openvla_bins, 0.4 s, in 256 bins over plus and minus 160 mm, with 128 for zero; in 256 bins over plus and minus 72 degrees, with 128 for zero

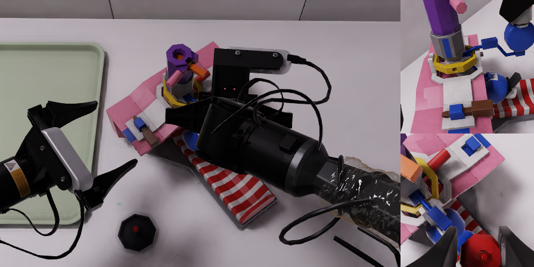R 40 -31 754, 5 -13 99, 100 4 -4, 28. L -129 4 738, 75 -40 52, 57 79 -22, 98. Camera 864, -1 -43 -90

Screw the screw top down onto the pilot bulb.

128 129 129 126 135 141 46 128 128 128 128 128 128 254
